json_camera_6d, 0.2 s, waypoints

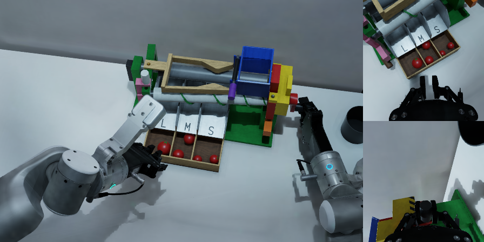R 253 -29 1101, -16 -76 63, 2 64 77, 17. L -55 61 1016, 43 -13 89, 78 54 -30, 12. Camera 1043, 0 -49 -87
{"right": {"position": [0.253, -0.029, 1.101], "rotation": [0.986, -0.137, 0.090, 0.018, 0.635, 0.772], "gripper": 0.017}, "left": {"position": [-0.055, 0.061, 1.016], "rotation": [0.445, -0.831, -0.334, 0.785, 0.542, -0.301], "gripper": 0.012}}

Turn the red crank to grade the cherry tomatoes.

{"right": {"position": [0.253, -0.042, 1.101], "rotation": [0.986, -0.139, 0.097, 0.013, 0.633, 0.774], "gripper": 0.012}, "left": {"position": [-0.056, 0.060, 1.016], "rotation": [0.447, -0.829, -0.334, 0.784, 0.544, -0.299], "gripper": 0.011}}
